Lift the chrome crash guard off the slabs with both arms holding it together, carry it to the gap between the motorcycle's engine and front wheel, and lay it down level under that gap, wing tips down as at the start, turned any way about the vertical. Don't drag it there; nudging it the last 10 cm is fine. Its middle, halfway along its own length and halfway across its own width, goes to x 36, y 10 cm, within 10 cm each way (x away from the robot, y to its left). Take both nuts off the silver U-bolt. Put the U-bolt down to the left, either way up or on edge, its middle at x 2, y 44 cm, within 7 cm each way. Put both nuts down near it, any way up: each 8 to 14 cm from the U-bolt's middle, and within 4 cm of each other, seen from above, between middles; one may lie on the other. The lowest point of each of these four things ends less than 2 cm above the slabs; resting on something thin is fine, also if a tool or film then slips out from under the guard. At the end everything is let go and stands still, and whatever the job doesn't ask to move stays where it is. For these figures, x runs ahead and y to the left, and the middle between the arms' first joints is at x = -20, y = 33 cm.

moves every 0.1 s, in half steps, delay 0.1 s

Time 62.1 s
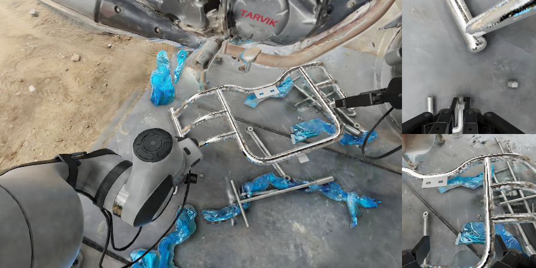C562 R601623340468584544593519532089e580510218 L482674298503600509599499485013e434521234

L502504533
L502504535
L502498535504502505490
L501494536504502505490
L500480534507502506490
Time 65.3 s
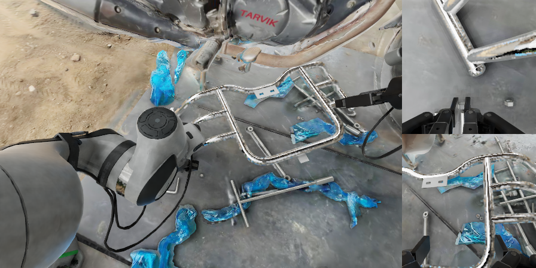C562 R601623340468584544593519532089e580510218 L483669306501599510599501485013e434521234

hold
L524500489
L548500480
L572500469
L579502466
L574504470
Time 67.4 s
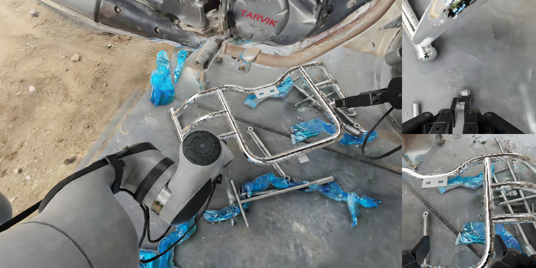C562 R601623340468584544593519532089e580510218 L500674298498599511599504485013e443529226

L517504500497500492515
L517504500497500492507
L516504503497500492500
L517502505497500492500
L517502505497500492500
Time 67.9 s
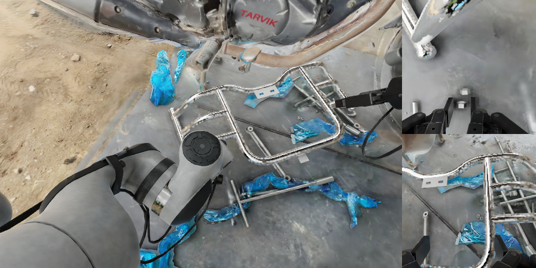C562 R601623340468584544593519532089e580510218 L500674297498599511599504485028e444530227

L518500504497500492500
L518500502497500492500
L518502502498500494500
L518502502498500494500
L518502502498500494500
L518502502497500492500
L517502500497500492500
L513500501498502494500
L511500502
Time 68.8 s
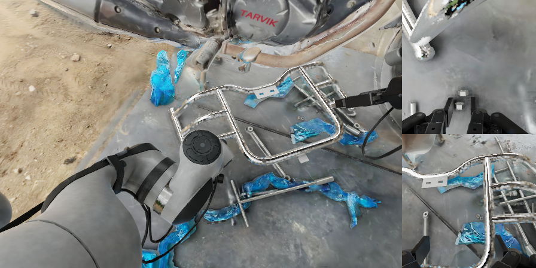C562 R601623340468584544593519532089e580510218 L500674298499599511599503486028e444530227

L511500502
L511500502
L511500502
L511500502
L509500501
L505500502
hold
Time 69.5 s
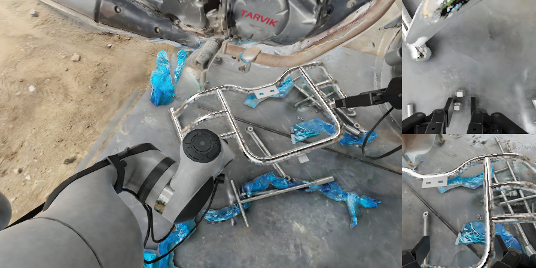C562 R601623340468584544593519532089e580510218 L501674298500600510599501485028e444530227

L503478501
L502454499
L494418500501500497513
L485390495499498498513
L470374483495498498537
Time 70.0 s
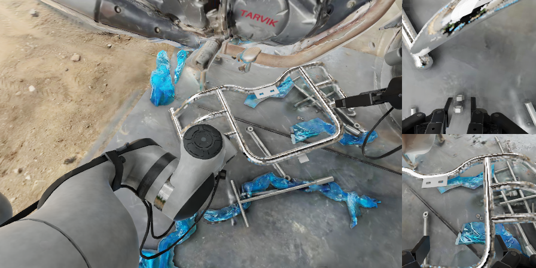C562 R601623340468584544593519532089e580510218 L503666302500599514599502484040e439527225

L453374471490496497526
L437386463487496499540e366434496
L430400462483496500535
L440446465486498503523
L452484473489500506511
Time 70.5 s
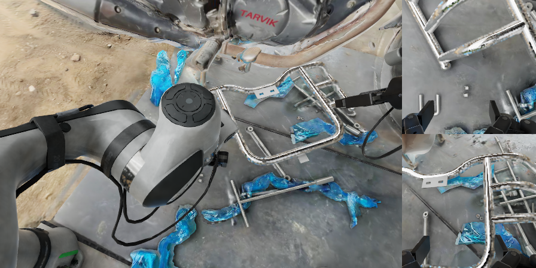C562 R601623340468584544593519532089e580510218 L499640301505599513599497485089e423520220

L459512481495500508500
L459524487495500510500
L460524491495500510500
L460522491497500510500
L462522490496500508500
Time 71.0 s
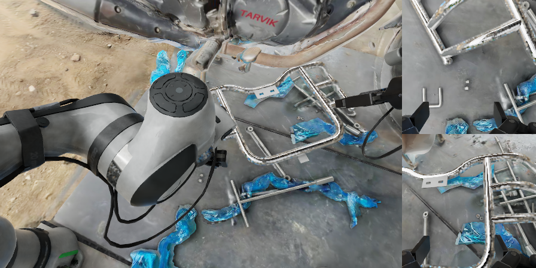C562 R601623340468584544593519532089e580510218 L499639300505599512599497485090e419519219

L462522490496500508500
L462522490496500508500
L463522492496500508500
L465520492496500508500
L469518492496500508500
L476514494496500506500
L478512493498500505500
L478512493496500506500
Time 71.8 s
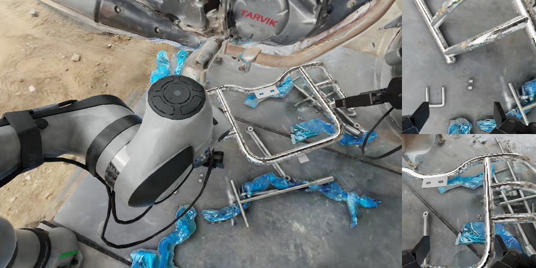C562 R601623340468584544593519532089e580510218 L497640299504599512599498485090e419519219

L478512493496500506500
L478512493496500506500
L478512493496500506500
L478512493496500506500
L483512494
L489508493
L497506492
L502504493
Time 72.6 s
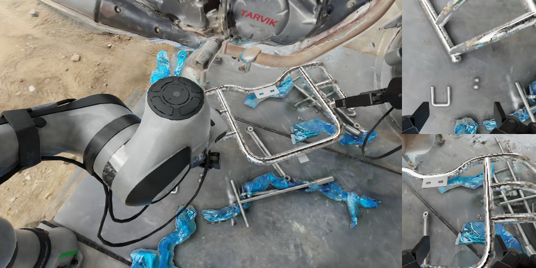C562 R601623340468584544593519532089e580510218 L494641299501599511599501484090e419519219

L502504495
L502504495
L502504495
L502504495
L502504495
L502504495
L502504495
L502504495
L503502497
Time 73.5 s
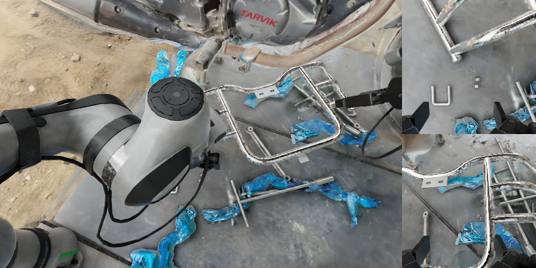C562 R601623340468584544593519532089e580510218 L494642299501599510599501484090e419518219

hold
hold
hold
L503498501
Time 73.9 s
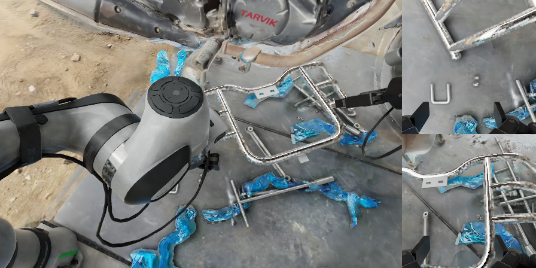C562 R601623340468584544593519532089e580510218 L494642298501600509599501485090e418518221

done
